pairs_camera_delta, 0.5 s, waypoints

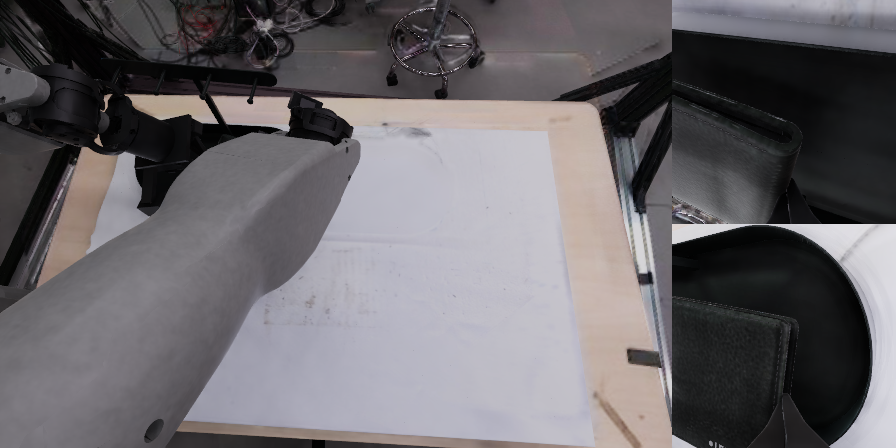R -95 -81 556, -36 -2 93, 90 26 35, 0. L -212 -106 572, 40 12 91, -92 4 40, 0. Camera 555, -3 -33 -94

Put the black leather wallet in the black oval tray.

R: position x=+5 y=-21 z=+7 rotation rx=+0.0 ry=-1.1 rz=-3.4 | L: position x=+7 y=-6 z=-1 rotation rx=+0.8 ry=-0.2 rz=-0.7
